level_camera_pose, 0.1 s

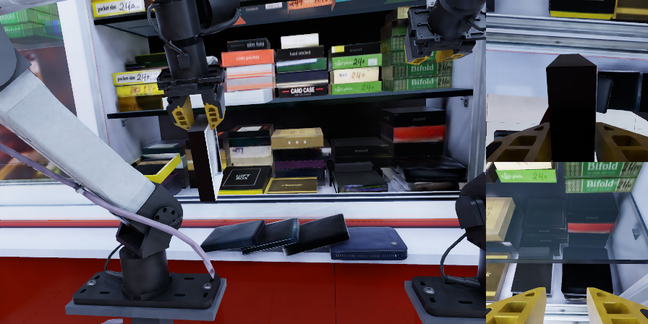R 316 -27 600, 14 50 85, 99 0 -16, 28. L -73 53 567, 6 93 37, 100 -3 -10, 27. Camera 257, -2 21 98, 100 8 0
R579493400514550585599500484028 L482513392506593537600497490027

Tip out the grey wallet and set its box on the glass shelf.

L487506392517585551598479504026
